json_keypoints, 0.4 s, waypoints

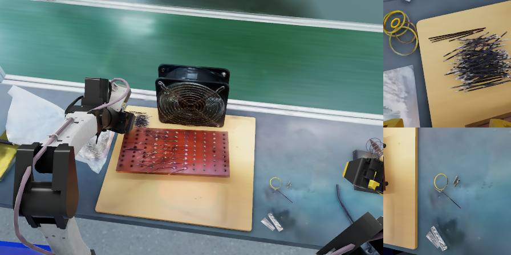R 279 -385 226, 47 46 -76, 0 -86 -52, 94. L 458 250 91, 58 -9 -81, -19 -98 -2, 47. Camera -116 -44 968, 54 7 -84, 13 -99 0
{"right": {"points": [223.2, -439.7, 316.8, 279.2, -336.0, 255.5, 279.2, -433.5, 196.5]}, "left": {"points": [388.7, 260.5, 188.4, 451.5, 216.7, 90.0, 464.1, 282.8, 91.7]}}

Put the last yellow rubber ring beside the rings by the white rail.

{"right": {"points": [223.2, -439.6, 316.8, 279.2, -336.0, 255.4, 279.3, -433.5, 196.5]}, "left": {"points": [339.3, 184.1, 206.6, 396.1, 130.1, 109.6, 418.9, 193.8, 111.1]}}
